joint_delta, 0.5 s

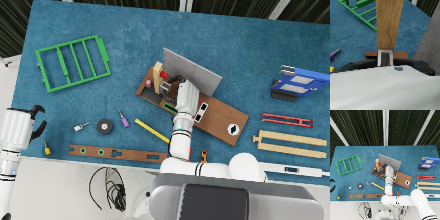R joints 81 -120 27 -71 -3 85 -7, 496 40 118, 37 79 -50, 92 -40 5, 22, tips -9 79 131, -8 125 138, -15 90 84, -33 89 79, -52 94 76. L joints -4 -67 -3 -88 91 86 2, 339 399 200, 52 -33 -79, 84 2 55, 25, tips -7 69 135, -5 117 141, 6 84 87, 23 85 82, 42 91 79. Camera 202 15 1118, 21 2 -98, 10 -99 0

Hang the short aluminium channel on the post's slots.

R526487470538525486536478t500500500i500500500 L500500500500500500500506t500501500i500499500
